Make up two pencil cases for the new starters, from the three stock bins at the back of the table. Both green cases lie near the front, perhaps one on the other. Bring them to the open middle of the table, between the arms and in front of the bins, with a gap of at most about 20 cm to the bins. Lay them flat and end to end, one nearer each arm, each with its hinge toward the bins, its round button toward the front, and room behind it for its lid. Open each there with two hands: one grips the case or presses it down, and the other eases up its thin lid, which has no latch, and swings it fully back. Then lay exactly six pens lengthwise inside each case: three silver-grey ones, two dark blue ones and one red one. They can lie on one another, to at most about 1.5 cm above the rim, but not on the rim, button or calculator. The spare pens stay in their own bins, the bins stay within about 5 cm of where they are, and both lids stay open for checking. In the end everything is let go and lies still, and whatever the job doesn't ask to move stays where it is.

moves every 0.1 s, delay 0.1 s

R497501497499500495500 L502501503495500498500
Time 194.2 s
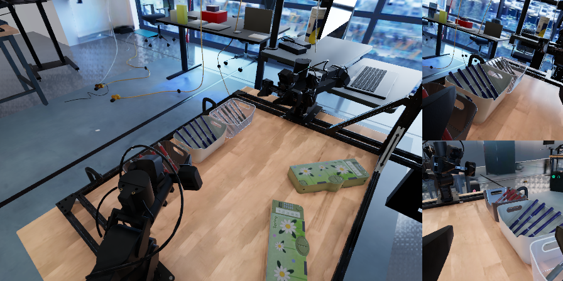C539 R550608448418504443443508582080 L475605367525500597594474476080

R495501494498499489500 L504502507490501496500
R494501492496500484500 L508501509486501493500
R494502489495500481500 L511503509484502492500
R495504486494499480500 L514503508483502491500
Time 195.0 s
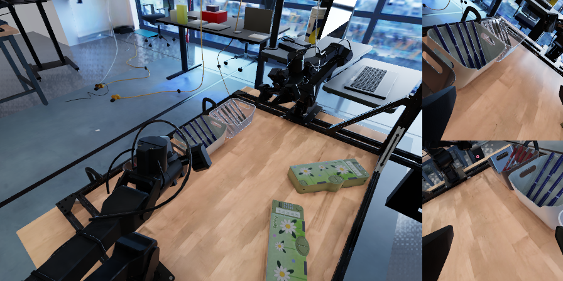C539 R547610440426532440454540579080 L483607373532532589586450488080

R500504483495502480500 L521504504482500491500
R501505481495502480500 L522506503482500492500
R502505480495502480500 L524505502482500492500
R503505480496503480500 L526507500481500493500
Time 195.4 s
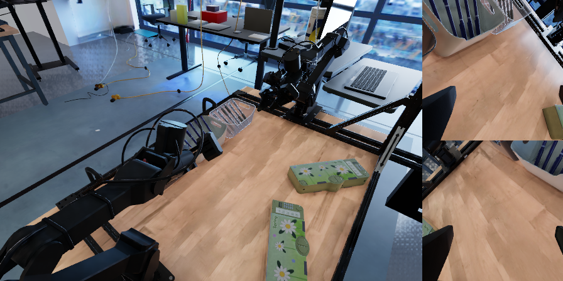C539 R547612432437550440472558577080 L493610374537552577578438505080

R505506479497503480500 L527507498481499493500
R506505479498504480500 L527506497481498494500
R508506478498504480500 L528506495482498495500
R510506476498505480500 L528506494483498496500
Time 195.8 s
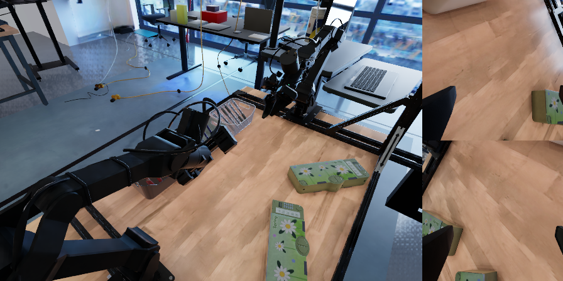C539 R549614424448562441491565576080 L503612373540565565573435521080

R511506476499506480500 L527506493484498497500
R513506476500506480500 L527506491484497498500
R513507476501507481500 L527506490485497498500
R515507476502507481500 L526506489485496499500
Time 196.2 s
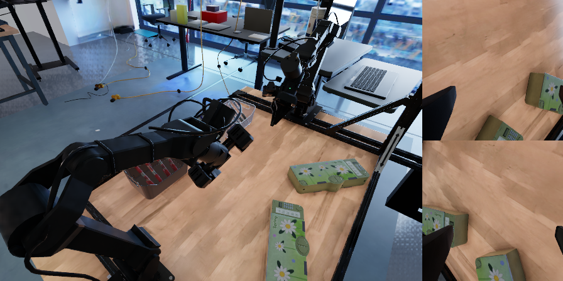C539 R555617414463575445518563575080 L515614370540578549569439540080

R517506476502507482500 L526506489486496500500
R518506477503508484500 L525506487487496500500
R518507477504508485500 L524506487487496501500
R519506478504508486500 L524506486488496501500
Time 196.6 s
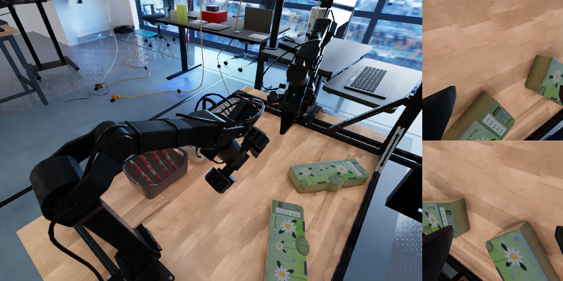C539 R562619404476585452540553574080 L525617365537586536566448554080

R519507480505509486500 L524506485488496502500
R521506480505509487500 L523506484489495502500
R521506480505509488500 L523505483490495502500
R522506481505509489500 L522506482490495503500
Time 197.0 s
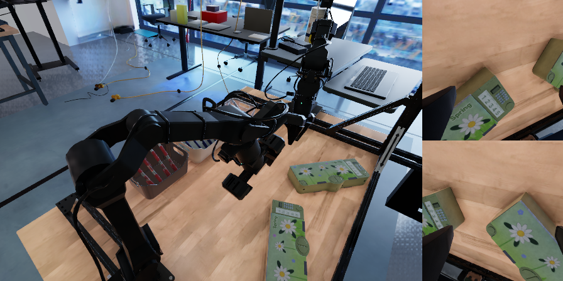C539 R570621396486591461558540571080 L535619358533591525564459566080

R522506482506510490500 L521507482490495504500
R523506483506510491500 L520506481491495504500
R523507484506510492500 L520506480492495504500
R524507485506510492500 L520506480492494504500
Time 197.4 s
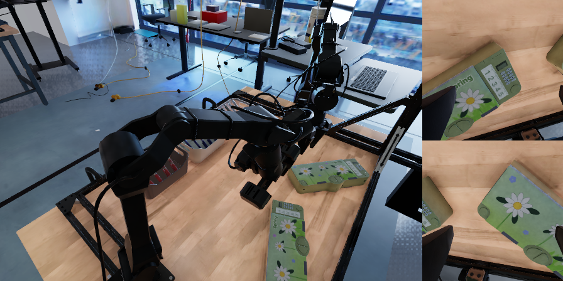C539 R578623390492595469570528566080 L542621352527595517561470573080

R524506485507510493500 L519507480492494504500
R524506486507511493500 L518506480493493504500
R525507486507511494500 L518506479494493505500
R525507487507512495500 L517506478494493505500
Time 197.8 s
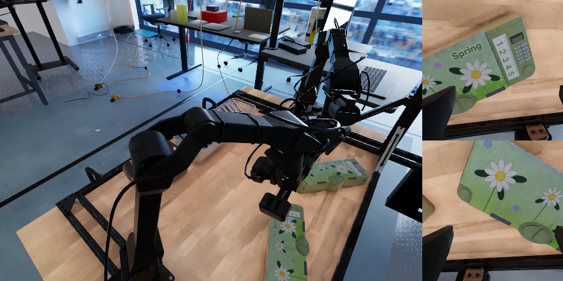C539 R588626383497598481582514555080 L551623343519598509555482582080

R525506487507512495500 L516507478494493506500
R522506489506511496500 L516507478495493506500
R520507491506511497500 L516506479495492505500
R518506492505510498500 L514506481496493504500
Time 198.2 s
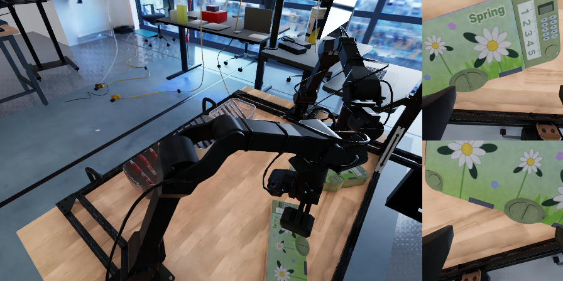C539 R596629379499599489590506544080 L557625335512599505548490587080

R516504493504509499500 L512506482497493504500
R513503494503508499500 L509506484498494504500
R511504495503507499500 L508505486498494504500
R510504496503506499500 L507503489498494503500
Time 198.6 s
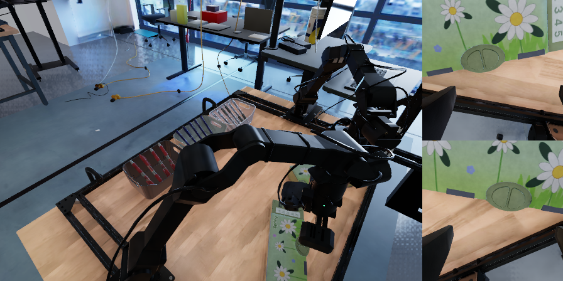C539 R603631376499600495595503532080 L562628327506600502539496592080

R509504496503506500500 L506503490499495503500
R507503497502506500500 L506504492499496502500
R505502497501506500500 L505504493499496502500
R503502498501503500500 L503502496499497501500
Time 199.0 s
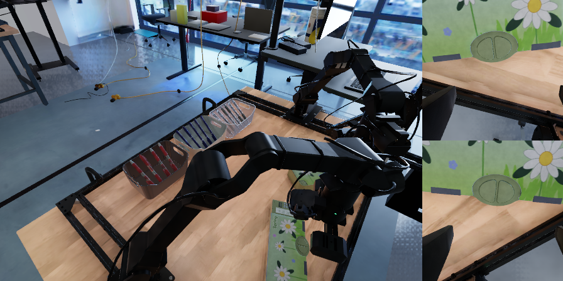C539 R606632374499600498597502525080 L564629324503600501534498594080

R502501499501502500500 L502501497499497501500
R503501499501503500500 L502502496
R503502499501503500500 L502502497500498501500
R502502498501503500500 L502503497500497501500
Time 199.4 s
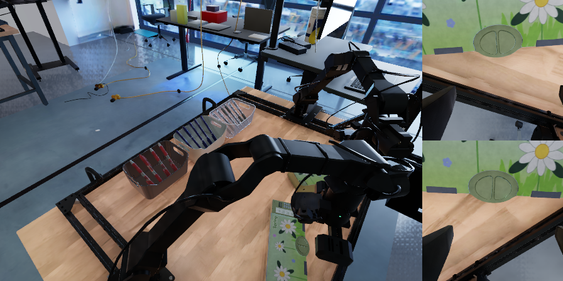C539 R607632374499600499598501521080 L565630323502600501531499595080

R502502498501504500500 L502502497499497501500
L503502498499497501500
L503502498499497501500
L501502498
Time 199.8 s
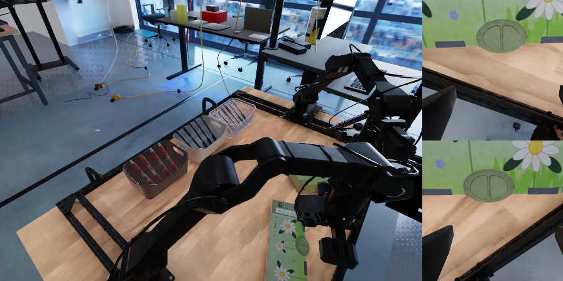C539 R607633373499600500599501517080 L566630322501600500527499596080

hold
hold
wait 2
R499511498 L501511501500499500500
R499521496498499500500 L502522504500497499500
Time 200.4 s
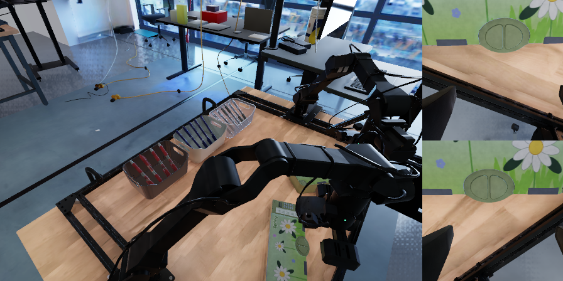C539 R607634373499600500599501517080 L566632322500600500526500597080

R498529495 L503530506500496499500
R498531494498500501500 L503532506500496499500
R498528498 L501529503
R499525501 L498526502
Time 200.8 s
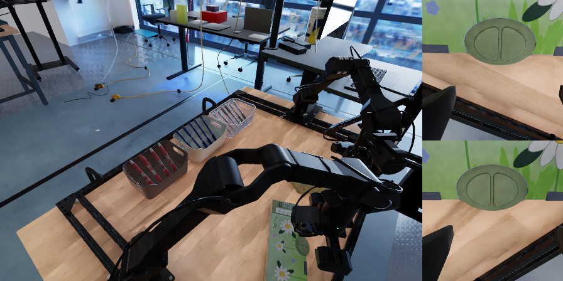C539 R607645372498600498598502518080 L567642324501600500521500598080

R499516506 L493516501
R498508510 L490508502
R498503517502495500500 L484503502500505501500
R500501522504490500500 L480501501500511502500
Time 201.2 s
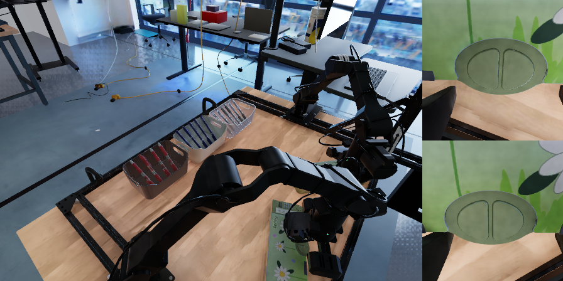C539 R606650375498600498598503518080 L564648324501600500522500598080

R499501527504486501500 L475501501500515502500
R499501529502484501500 L473501501501517501500
R497501530501483501500 L472501503501517501500
R496501528500483501500 L473501505501517500500
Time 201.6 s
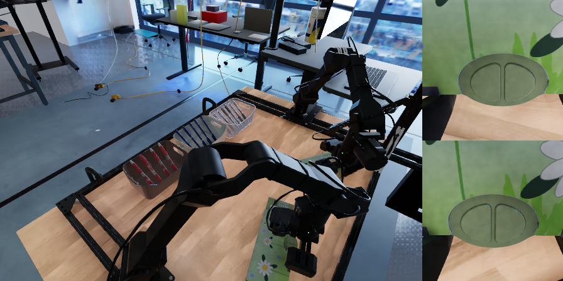C539 R606650386498600502593501537080 L554648325499600500541501591080

R494501528500484500500 L473501508501517500500
R492501529500484500500 L473501508501518500500
R490501528500484501500 L476501512500512500500
R489501527500484501500 L477501515500506501500
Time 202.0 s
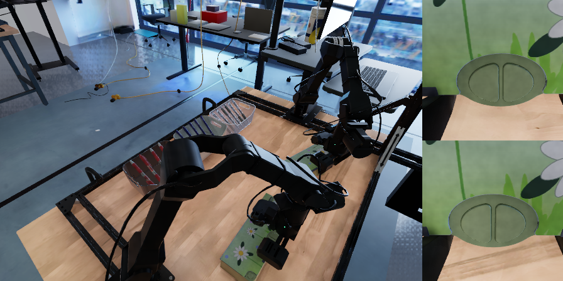C539 R604650397498600501582501558080 L543648328499600500561500579080

R485501525500489501500 L478500518
R482501523500495500500 L478501518
R480501522 L478501518
R480500522 L479500518
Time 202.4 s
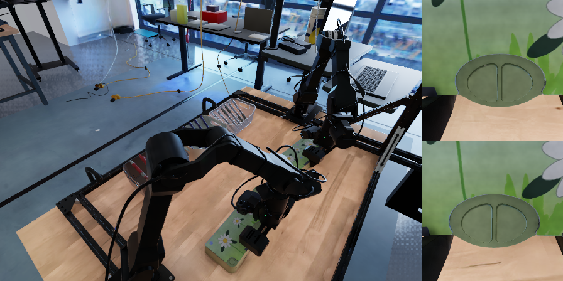C539 R597650408498600501574501567080 L533649335499600500563501577080

R480500523 L479500518
R480501522 L478500519
R480501522501500501500 L478500518
R480500521 L479501518
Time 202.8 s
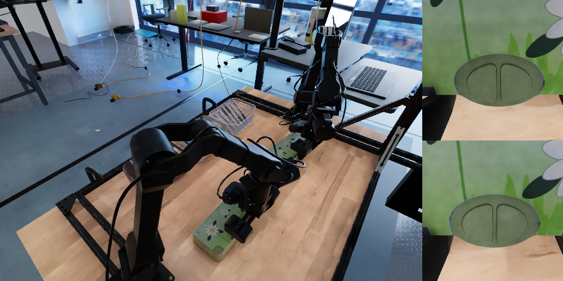C539 R589650417499600501574501568080 L525648343499600499563501577080

R482500522500495500500 L481500517
R485501522500490500500 L481500516
R489500518500489501500 L486500513501497500500
R492500514500491501500 L491500511501494501500
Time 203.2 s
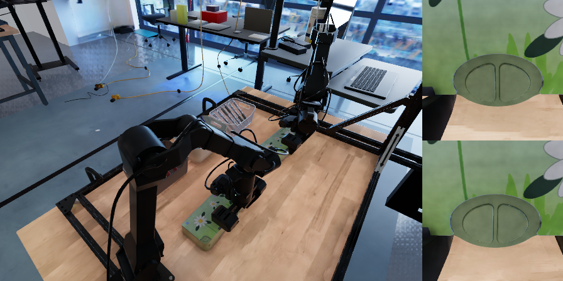C539 R583650425499600501567500574080 L518648349499600499563501577080

R496499507500495500500 L497498506500496500500
R499497502 L499497502
R505477496 L504477496
R509457493 L509457493
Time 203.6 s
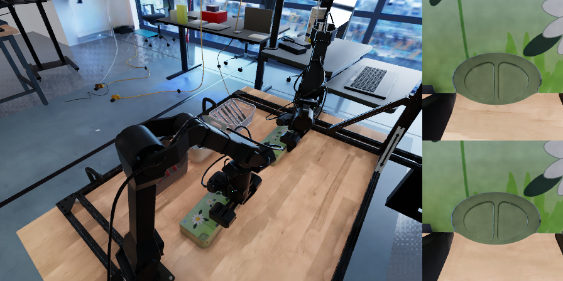C539 R582648427498600500562501578080 L517647351499600500560501580080

R506458505500494500500 L497462490500506500500
R500468519500487500500 L483477488500513500500
R498479520500487500500 L481488490500513501500
R502489522501485500493 L480490490501515501493
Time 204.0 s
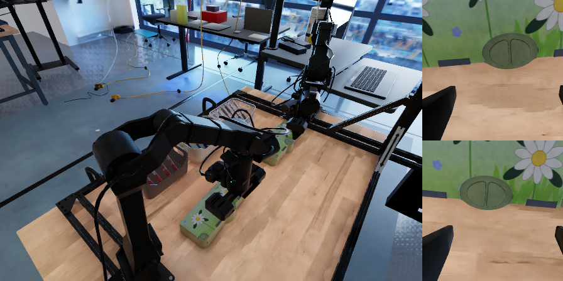C539 R584634430499600500553501585080 L515634347499600500568501573080

R504496524501482501493 L477491489501518500493
R506501528501480501492 L474493487500521500493
R507503528500480500500 L475495487500521500500
R508506528500480500494 L474499487500520501494
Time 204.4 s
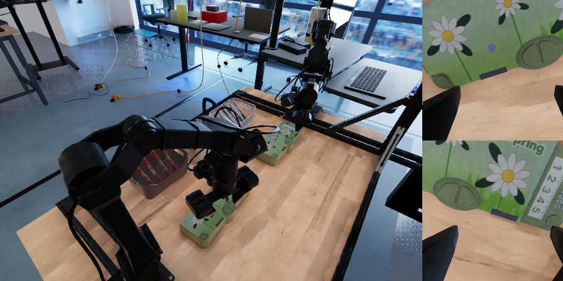C539 R586632442499600500529500596071 L504630342499600500586501551071

R508507527500479500500 L474501487500520501495
R507507526501479500495 L475504488500520500494
R504504515501488500500 L486503493500513500500
R501501504500496500500 L495501497500504500500
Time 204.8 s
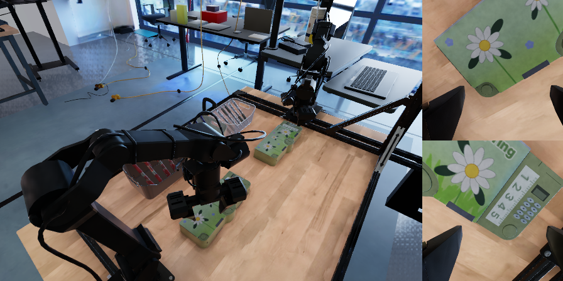C539 R588634451500600500504500600065 L496631338499600500596501529065

hold
hold
hold
hold
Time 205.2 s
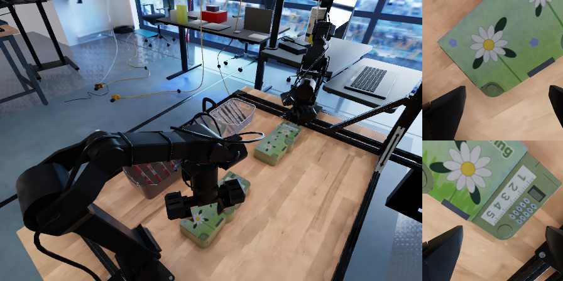C539 R588634451499600500503500600065 L495631337499600500596501528064

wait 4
R500500500500493500500 L493501494500508500500
R500500500500485501500 L486501488500515500500
R501500502500481501500 L484503487500518501495
R501501504501481500500 L486505489500517501495
R502502506501481500494 L489506491500517500495
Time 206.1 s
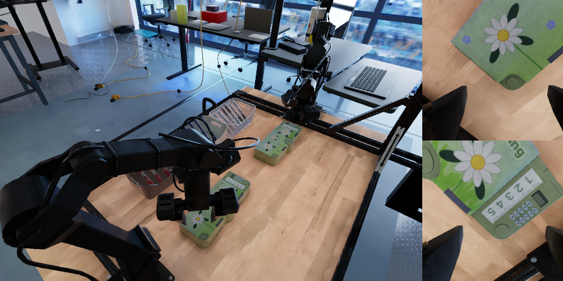C539 R589634451500600499483500599065 L490632333499600500600501510061

R502502507501481500494 L490506493501518500500
R503503509501482500495 L492505493501518500500
R503503511500482500500 L493505494500517500500
R504504514500481500500 L494504496500517500500
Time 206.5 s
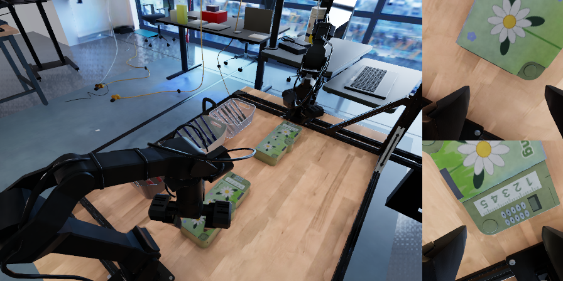C539 R590635454500600500458500591058 L486634330499600500599501485058

R505504514501481500500 L494504496500517501500
R505504514501482500500 L496503496500517500495
R504504513501485500500 L497502497500514500495
R503504510500489500500 L497501498500511500500
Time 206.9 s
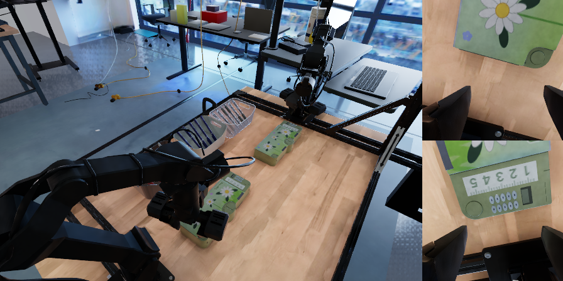C539 R591636460501600500437501577058 L484635329499600500593501463055

R502503508500490500494 L498501499501510500500
R502502507500491500494 L499501499500509500500
R502502507501492500500 L499501499500508500500
R502501505501493500500 L499501499500507500500
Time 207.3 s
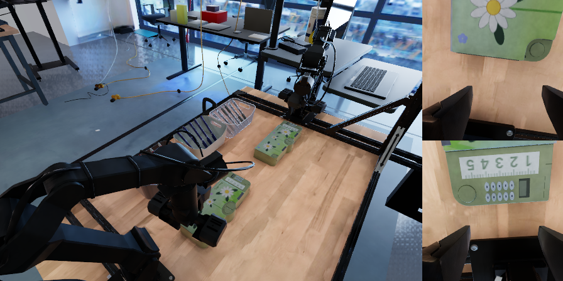C539 R592637463501600500426501568053 L484636329499600500587501451053

R502501504501494500500 L499500499500505500500
R502501504500497500500 L499501499500504500500
R502502505 L499501499500503500500
R501502505 L498501499
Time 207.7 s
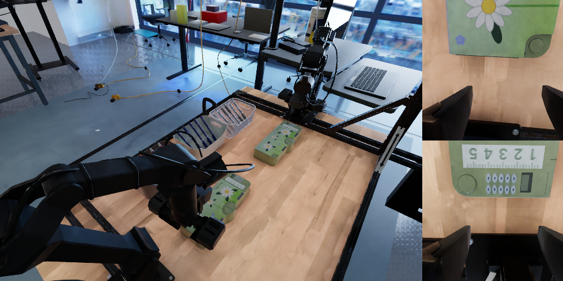C539 R593638465501600500422501563052 L483636328499600500583501445053

R500501503
hold
hold
hold
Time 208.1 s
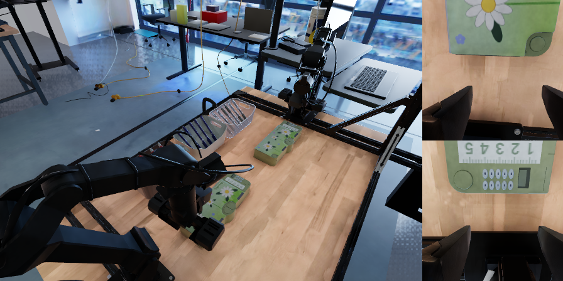C539 R593638465501600500422501563052 L483636328499600500583501444053

L497506500501502500500
L494513500500503501500
R500513500 L491517501500504501500
R500526499 L491517502501503500500
R500530498 L496520502
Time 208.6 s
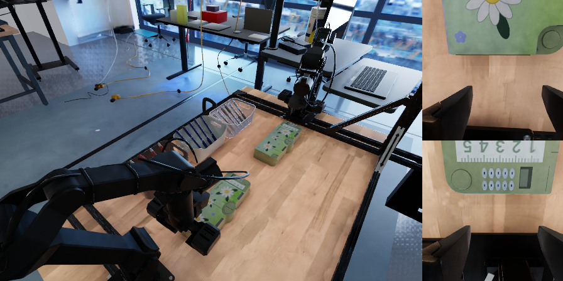C539 R593641465501600500422501563052 L481641328499600500581501441053

R498526497 L501522503
R495515495 L505516507
R493507492 L507508510
R490502488 L511502514
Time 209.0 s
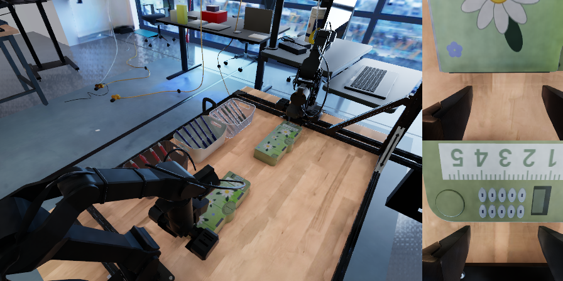C539 R592649464501600500423501563052 L481648330499600501580501440053

R489501486 L513500518
R486500483 L516499522
R485500481 L517499523
R485499482 L516499522
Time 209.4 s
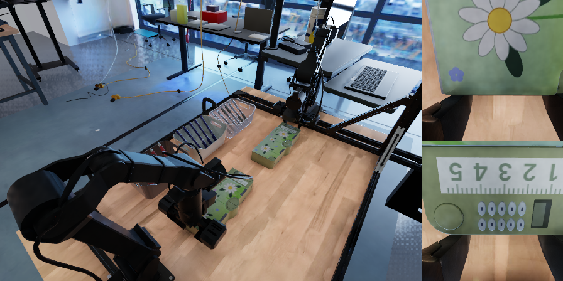C539 R587650458502600501422501563052 L486649337499600501580501440053

R486499483 L515499521
R490500487 L513499517
R492500490 L511500513
R496498496 L505498507
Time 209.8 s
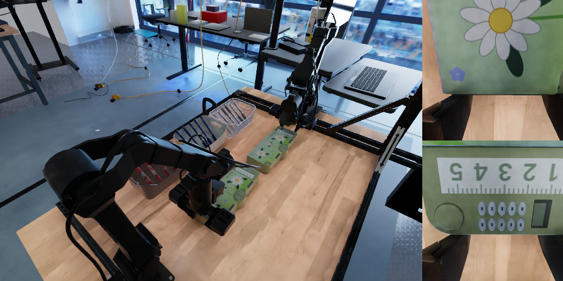C539 R582650452502600500422501563052 L492649344499600501580501440053

R499497499 L501497502
R505478505 L496477496
R508458509 L493458492
R498460498499500501500 L502465495504497500492
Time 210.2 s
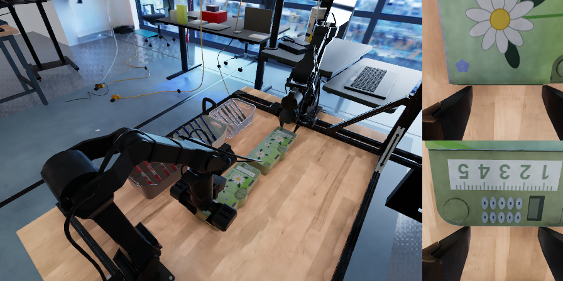C539 R582644452501600499422501563052 L492643344499600501580501440053

R485473483497500502500 L514481500508493501492
R482482479497500502500 L518490505509492501495
R482482479497499502500 L517494505508492501492
R481481478498499502500 L518497504508492500493
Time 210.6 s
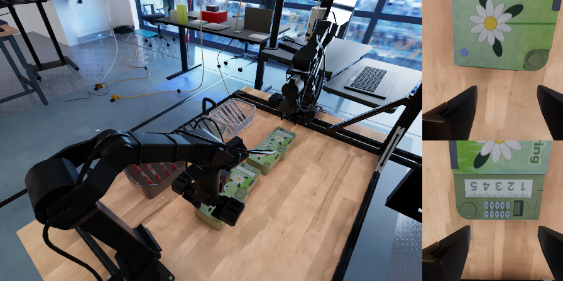C539 R578633447499600497422501563052 L496635344497599510584508447044

R480480476497500502500 L519498504509491500500
R481484478497500502500 L523500506511490500492
R482488480497500503500 L527502507513489499493
R482491479496500503500 L526504506513488498489
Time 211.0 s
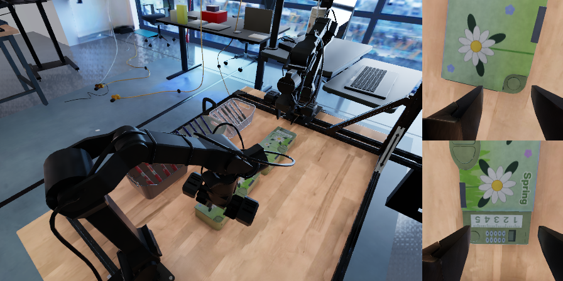C539 R570627438497600493422502563052 L504635345495597523590515459035

R482493478496499503500 L522505505513488498492
R481496478496499503500 L519505504514488498489
R481498478497499503500 L516505504514488498492
R481501477496500503500 L513504504514489497489
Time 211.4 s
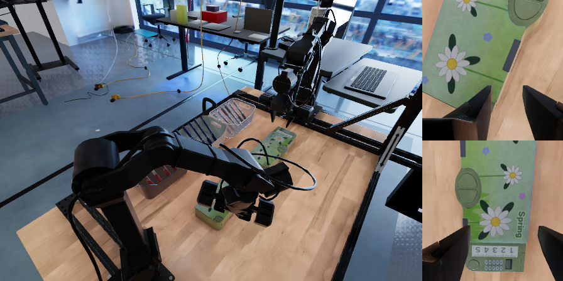C539 R561625428492599488421501562052 L514637347491590543596519480020

R481503477496500503500 L512503504514489496492
R481505478496500503504 L510503503514489496491
R482507478496500503500 L509502502514490496495
R482509478496500503500 L508502502514490495491
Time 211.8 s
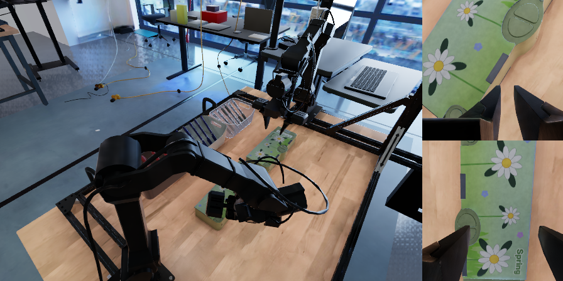C539 R555627420489598483421501562054 L517639348488582556598517496008

R482509478497499503500 L507502503514490495494
R482508479497499503500 L506501502514490494500
R482509479496499503500 L505500502514491494500
R482509478496500502500 L504500501514492494500
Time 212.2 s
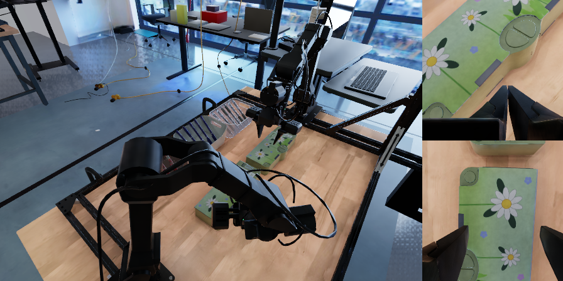C539 R547631410484596477421501561056 L520640348485569571599508513000

R481509478496500503500 L503500502514493494500
R483508479496500503500 L503500501508496496500
R484507481496500503500 L503500501502498498500
R486506483497499503500 L502500500
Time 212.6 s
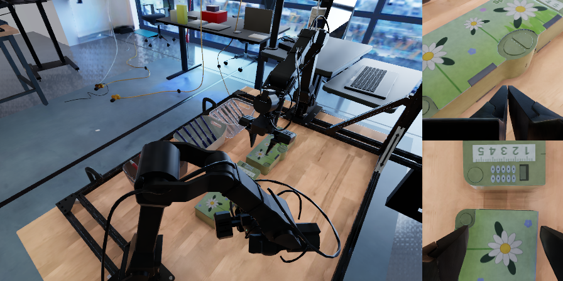C539 R541634403481594473421501561056 L521640349484560578598500520000

R487505486497499503500
R489505488496500503500
R491504489496500503500
R492504491496500503500
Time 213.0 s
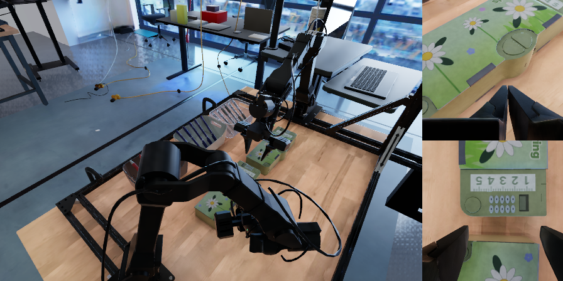C539 R536637397477592468420501560056 L521640349484561578598500520000

R493503492497500502500
R496503496
R497502496498499502500
R496502496497499503500
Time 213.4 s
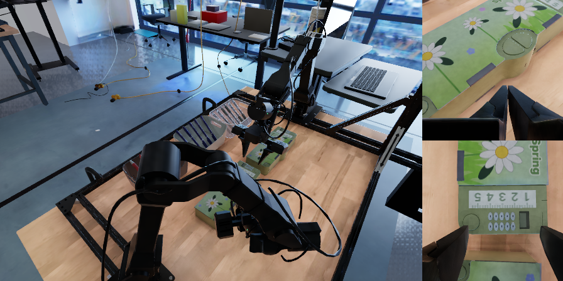C539 R533638395475590465420501560056 L521640349484561578598500520000

R498501497498500502500
R498500497498500502500
R497501497497500502500
R498501497
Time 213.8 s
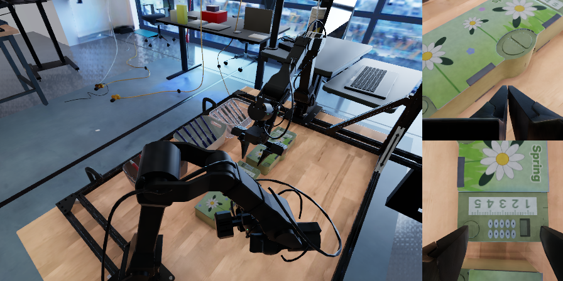C539 R532639393472588462420501559056 L521640349484561578598500520000

R499501498
R498501498
R498501497
R497501498
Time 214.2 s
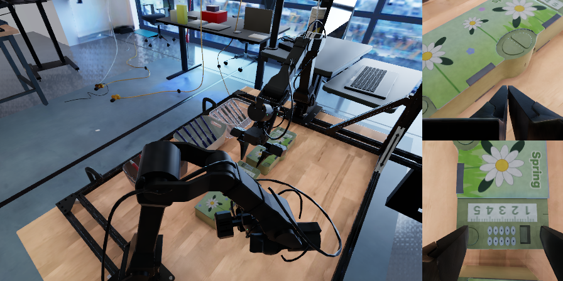C539 R531639392471587460420501560056 L521640349484561578598500520000

R499502499
hold
hold
hold
